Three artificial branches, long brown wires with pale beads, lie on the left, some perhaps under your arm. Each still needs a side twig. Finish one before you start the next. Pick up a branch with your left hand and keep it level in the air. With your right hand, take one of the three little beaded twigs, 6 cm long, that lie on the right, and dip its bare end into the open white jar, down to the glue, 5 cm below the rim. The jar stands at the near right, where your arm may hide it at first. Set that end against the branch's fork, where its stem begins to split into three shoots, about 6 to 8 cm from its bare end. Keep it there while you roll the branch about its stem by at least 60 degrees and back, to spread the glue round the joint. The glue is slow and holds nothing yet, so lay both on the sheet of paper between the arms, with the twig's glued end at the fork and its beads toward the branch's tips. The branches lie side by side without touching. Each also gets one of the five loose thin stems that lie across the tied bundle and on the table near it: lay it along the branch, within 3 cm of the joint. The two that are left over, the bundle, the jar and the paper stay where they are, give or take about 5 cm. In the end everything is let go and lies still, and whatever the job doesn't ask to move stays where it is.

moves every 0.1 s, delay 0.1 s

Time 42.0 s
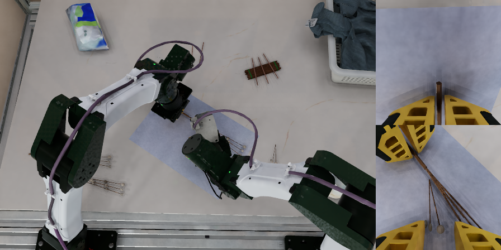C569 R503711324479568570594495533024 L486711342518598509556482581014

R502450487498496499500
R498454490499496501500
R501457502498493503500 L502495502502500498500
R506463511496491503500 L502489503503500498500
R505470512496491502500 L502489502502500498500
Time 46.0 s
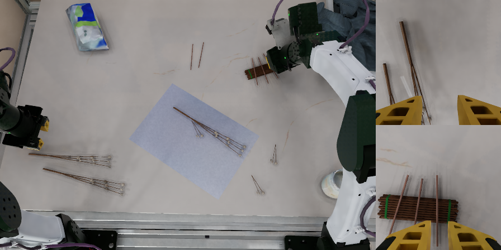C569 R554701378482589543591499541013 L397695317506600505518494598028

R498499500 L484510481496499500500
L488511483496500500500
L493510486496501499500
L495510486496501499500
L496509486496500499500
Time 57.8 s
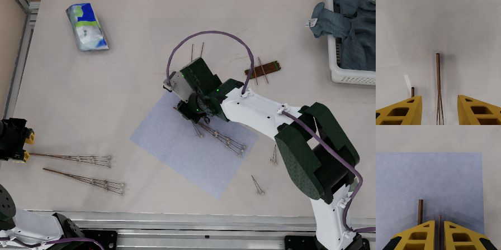C569 R490711346458587527555501583006 L388700310507600500512499599028

R511425497508512506500
R520427489513518510500
R530442480514522511500
R526467485510519508500
R525480489509519507530
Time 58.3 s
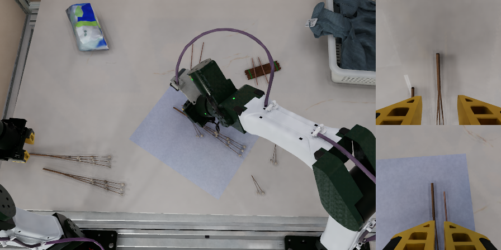C569 R495695339456582537563499577006 L388700310507600500512499599028

R525483491509520507530
R532483482510521507517
R522476491510517507500
R521474493511517508500
R524477492510518508500
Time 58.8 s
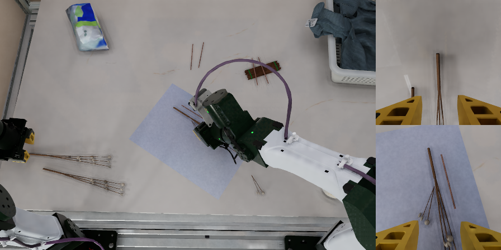C569 R504696328460578548575498566035 L388700310507600500512499599028

R533484482509520506500
R528483486508518506500
R528483488509519506500
R531486487509520506500
R536489482509521505500
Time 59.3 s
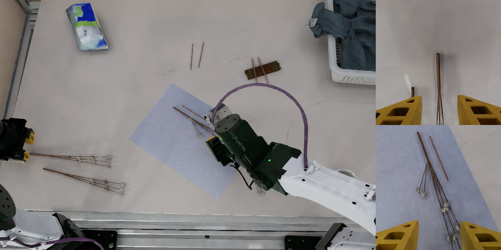C569 R513697318465576555582496557035 L388700310507600500512499599028

R531488487508519505500
R532488488509519505500
R536491486508520504500
R542494480508522503500
R537493485507520502500
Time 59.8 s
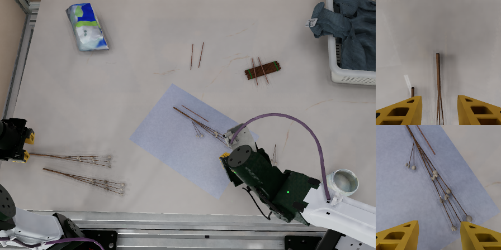C569 R523697307472571564590496544035 L388700310507600500512499599028

R540496484508521502500
R544498481508521503500
R548500476509522503500
R543498483508520503500
R542499484509520503500
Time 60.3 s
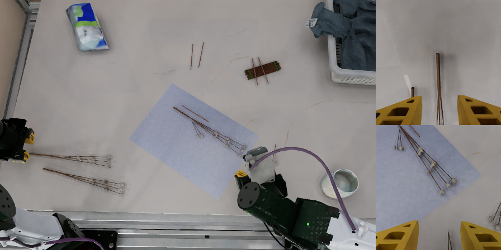C569 R532698295477566571595499532035 L388700310507600500512499599028

R541501485509519503500
R538501486509517503500
R536500490508517504500
R533498494508516504500
R530498496508515504500
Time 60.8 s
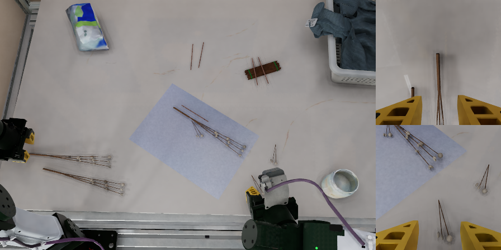C569 R538700287480564575597502524035 L388700310507600500512499599028

R527496501508513502500
R523496503508510500500
R518496504508506498500
R514496502508503498500
R513496502509502497500
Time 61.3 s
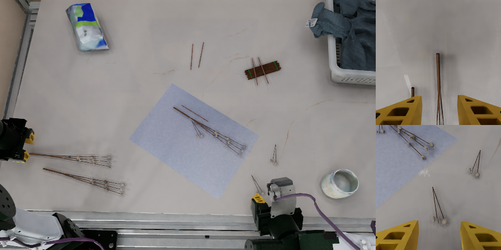C569 R540702282482563575598505519035 L388700310507600500512499599028

R513496502509502497500
R513495503509502496500
R513493506508503498500
R513491509509503499500
R512490510509503499500
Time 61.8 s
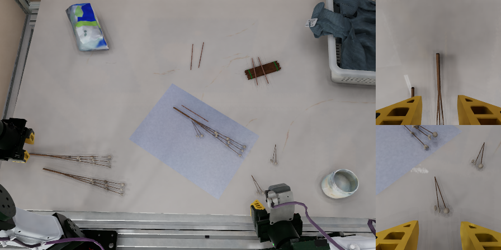C569 R540704280482564575598503521035 L388700310507600500512499599028

R512490510509503499500
R512490510509503498500
R512490510509503498500
R511491509508503498500
R509493508506502499500
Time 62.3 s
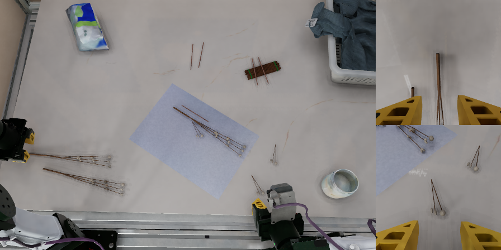C569 R542703281484561578598501519035 L388700310507600500512499599028

R506495505504501499500
R503497503
R501498502
hold
hold
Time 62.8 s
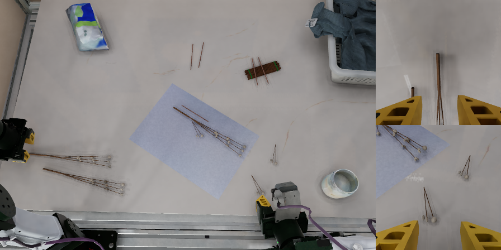C569 R543701282485558580598500519035 L388700310507600500512499599028

hold
R496506503 L500506500499499498500
R492511506 L500512500499499496500
R482515508500498503500 L499520502500500493500
R473514506499495506500 L499526504501501491500
R468512504499494508500 L501529505501502490500
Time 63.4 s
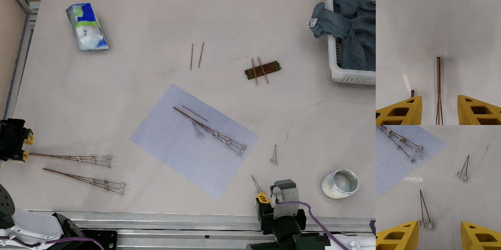C569 R543704285487557581599499517035 L387701310508600501511499599028

R474510503498495507500 L503527503501502491500
R482511502498497505500 L503523502500502493500
R488509500497498504500 L503518501499501494500
R491510499497498503500 L504517500499501495500
R492510499497498503500 L504517499499501496500
